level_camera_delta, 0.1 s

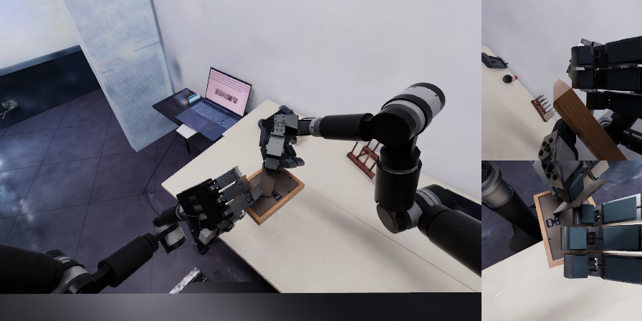R 81 473 372, -10 75 -66, -19 -66 -72, 0, tips -112 -76 121, -90 -86 112, -55 -87 103, -34 -107 98. L 27 531 334, 66 37 66, 26 -93 27, 14, tips -111 66 131, -106 107 117, -67 107 117, -43 123 111. Base. Camera 812, 0 76 65, 100 -1 0

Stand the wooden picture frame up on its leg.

R500501499500500500500t500500500i500500501m500500500r500500500 L500500500500500500499t500500500i500500500m500500500r499501500 B501500491
